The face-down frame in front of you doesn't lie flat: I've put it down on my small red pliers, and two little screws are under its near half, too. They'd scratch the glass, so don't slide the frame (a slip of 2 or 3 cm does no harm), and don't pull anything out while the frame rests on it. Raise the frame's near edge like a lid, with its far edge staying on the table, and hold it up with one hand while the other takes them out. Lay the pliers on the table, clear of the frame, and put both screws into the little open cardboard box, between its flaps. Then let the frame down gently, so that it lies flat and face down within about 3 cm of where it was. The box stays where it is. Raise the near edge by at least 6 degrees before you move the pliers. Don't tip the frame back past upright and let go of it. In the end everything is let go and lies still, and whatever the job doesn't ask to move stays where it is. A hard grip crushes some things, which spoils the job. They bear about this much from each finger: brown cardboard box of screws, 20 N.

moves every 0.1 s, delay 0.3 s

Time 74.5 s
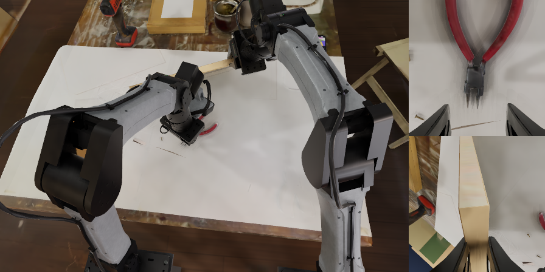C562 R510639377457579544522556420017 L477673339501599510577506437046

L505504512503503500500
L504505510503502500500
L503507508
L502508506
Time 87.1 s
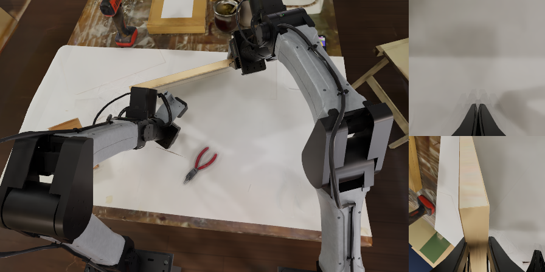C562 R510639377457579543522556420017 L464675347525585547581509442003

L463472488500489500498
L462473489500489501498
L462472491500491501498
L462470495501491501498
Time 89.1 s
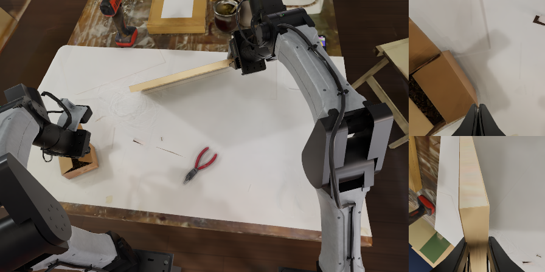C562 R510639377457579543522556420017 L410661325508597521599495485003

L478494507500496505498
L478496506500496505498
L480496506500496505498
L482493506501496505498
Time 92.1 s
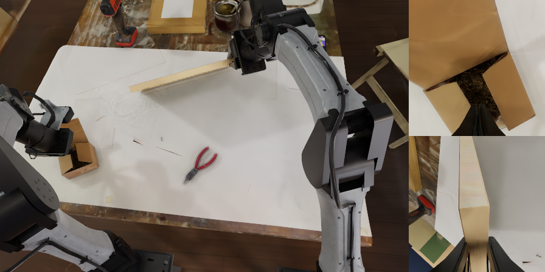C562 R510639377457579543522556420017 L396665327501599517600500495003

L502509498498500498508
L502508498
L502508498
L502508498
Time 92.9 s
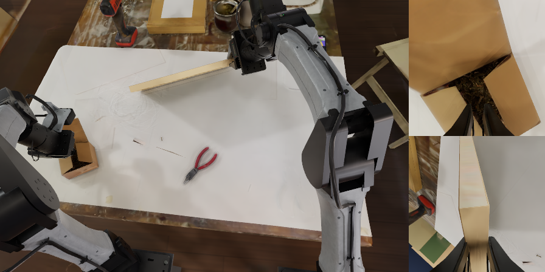C562 R510639377457579543522556420017 L396667327500598517600501495011

L513471498502498500505
L521459502506495502505
L527462502508494502505
L532474501508495502500
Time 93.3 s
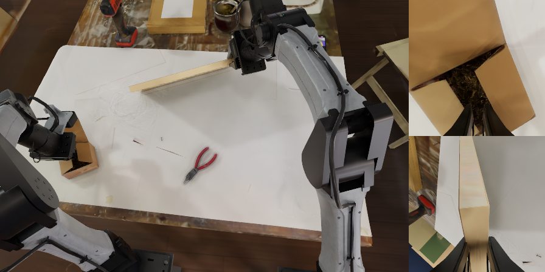C562 R510639377457579543522556420017 L398667324503599513600498495012

L539491497505494500506
L543499497503494500505
L539498500504494501500
L537498502504493501500
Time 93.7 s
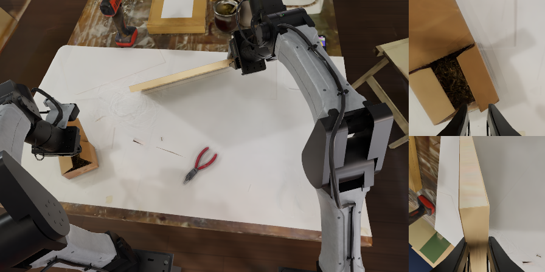C562 R510639377457579543522556420017 L406659324500598519600500499018

L538500504504492501500
L533500504504492501500
L532501505504492501506
L532502507504491502506
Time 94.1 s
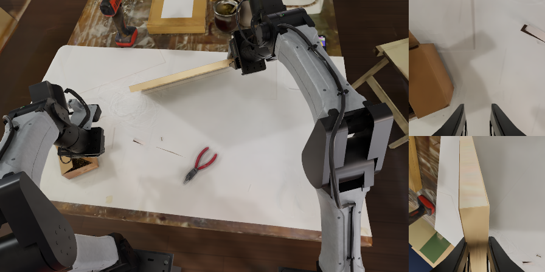C562 R510639377457579543522556420017 L420661325501598522600499502022

L536504510504492502505
L536506511504491501500
L535508512504490501500
L533513513502490501500
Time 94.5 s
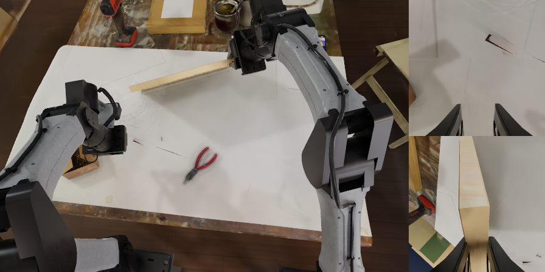C562 R510639377457579543522556420017 L433663328500597524600499505028

L531516515502490502500
L528518519502490502500
L524516520503491502500
L515508517503493502500
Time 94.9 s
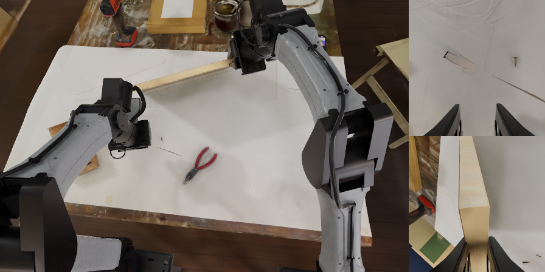C562 R510639377457579543522556420017 L446667333499596529599498510029

L510505519504494502500
L507503522505495501500
L507504523505496501500
L507503520505497501500
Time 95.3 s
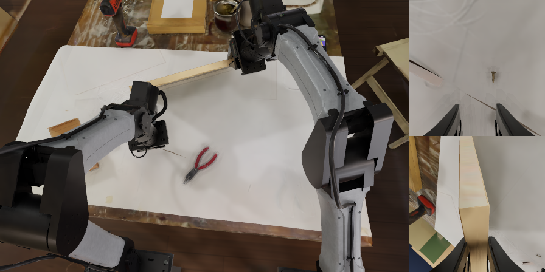C562 R510639377457579543522556420017 L453675336496596528599499517029

L506497517505498501500
L504497514504499502500
L503497513504500502500
L504500512503500502500
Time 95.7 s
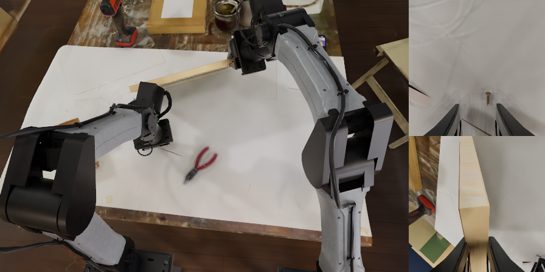C562 R510639377457579543522556420017 L454679340495596529598499521029

L503501510503501501500
L503502509503501501500
L503504506
L502504503
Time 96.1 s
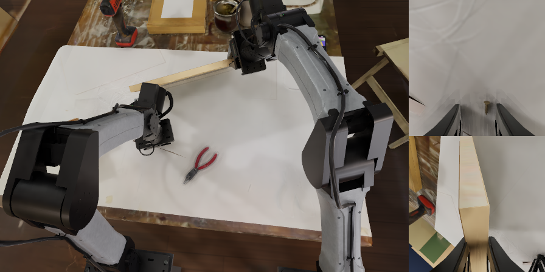C562 R510639377457579543522556420017 L454681341494595530598499522029

L501504500
L501504499
L501504499
L501504499
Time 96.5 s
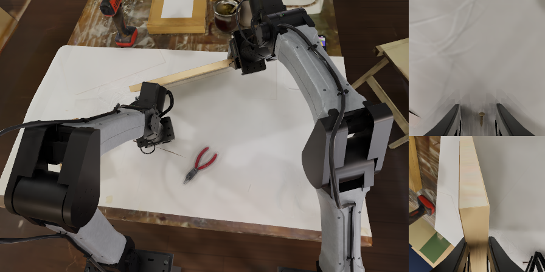C562 R510639377457579543522556420017 L455681343494594533598498522029

L501504499
L501504499
L501503499
L501503499
L501503499
L501503499499500501470
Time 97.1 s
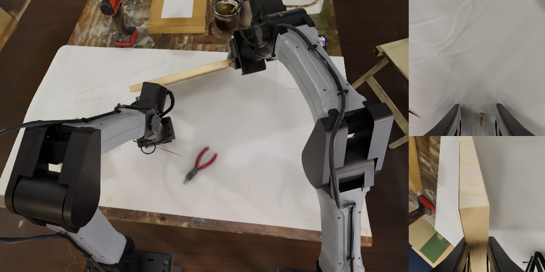C562 R510639377457579543522556420017 L455681343494594533598499522029

L501504499499500501470
L502503498499501500492
L503503498
L503503498
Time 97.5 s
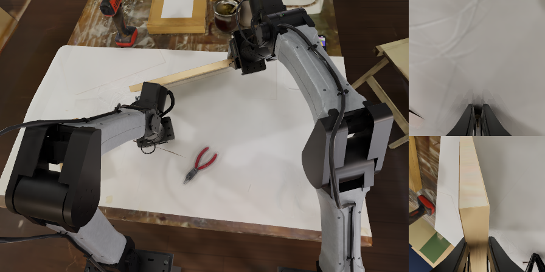C562 R510639377457579543522556420017 L454681344492594534598500522006

L503503498
L501489491497500499498
L498475484497499499498
L489466479497498498498
L482458484502497497498
L476461486503497496498
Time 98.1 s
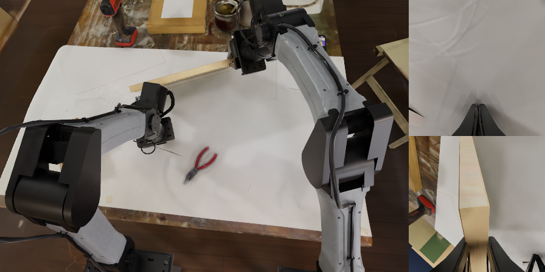C562 R510639377457579543522556420017 L454681341491595530598502522003

L471469484502498497498
L468476483500499497498
L466478484500500498498
L464478486500500498498
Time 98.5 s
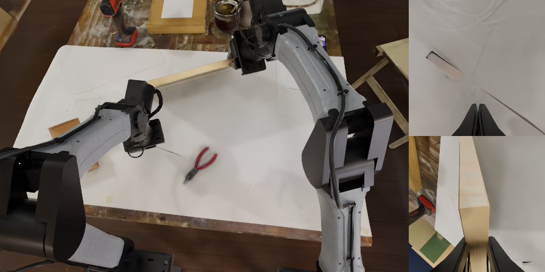C562 R510639377457579543522556420017 L448671334491596527597502526003

L477483491
L477483493501502498498
L472481493501502498498
L470479495
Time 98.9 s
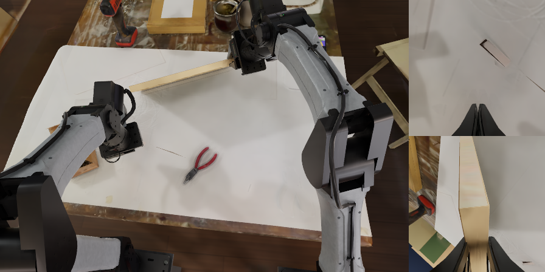C562 R510639377457579543522556420017 L436667328491597523595502531003

L468476500504502498498
L465473504504502498498
L461472505504501499498
L460476508504502499498
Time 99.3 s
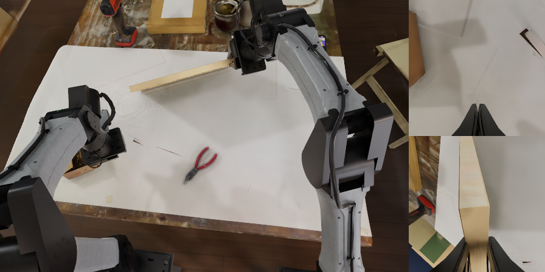C562 R510639377457579543522556420017 L426666323492598517594502533003

L459481508502502499498
L466484508501502499498
L469486510502503499498
L471487512502502500498
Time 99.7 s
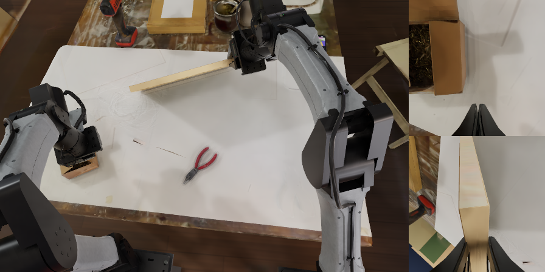C562 R510639377457579543522556420017 L413661322492598517593501537003

L478488511503502500498
L482492510503502500498
L484495509503501500498
L484498508
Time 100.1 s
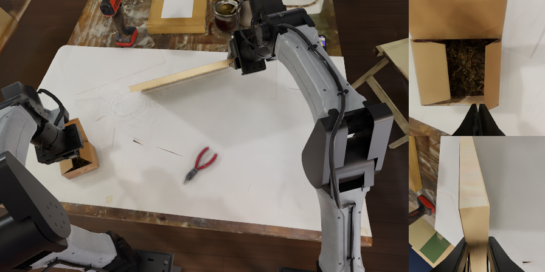C562 R510639377457579543522556420017 L402661323493599514593501538003

L485497509503500500498
L485494510504500500498
L488491510504501500498
L491492510505501501498
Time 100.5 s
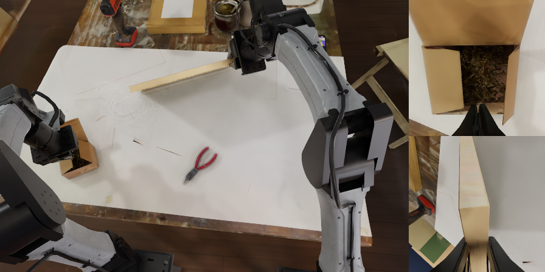C562 R510639377457579543522556420017 L399663322495599511593501538003

L494494510505501501498
L495496509505501501498
L497500506504501500498
L498499504
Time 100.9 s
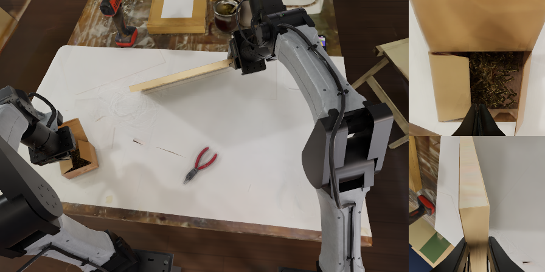C562 R510639377457579543522556420017 L396665323495599511592501538003

hold
hold
hold
hold
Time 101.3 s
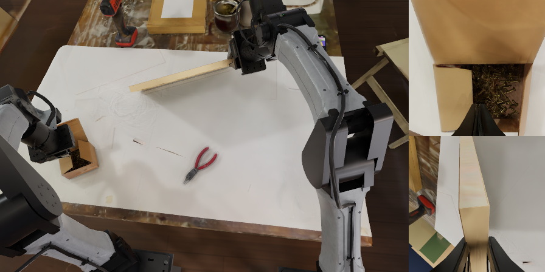C562 R510639377457579543522556420017 L395665325493599514593501538003

hold
hold
hold
hold
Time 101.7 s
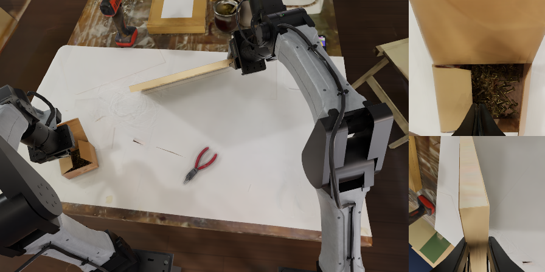C562 R510639377457579543522556420017 L395665325494599515593500537003

hold
R501506491506500501500 L501504500
R503512483511500502500 L502510501
R506521471515500503500 L502510500
